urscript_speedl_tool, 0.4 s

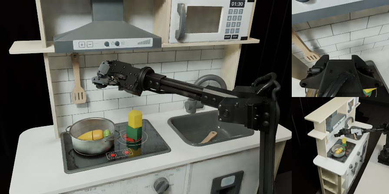R -91 236 629, -21 51 83, 98 12 17, 45. Camera 451, 1 39 92, 100 -3 0

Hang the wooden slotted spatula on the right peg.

speedl(in_tool([0.029, -0.095, -0.012, 0.14, 0.32, -0.23]), a=5)
rq_move(28)
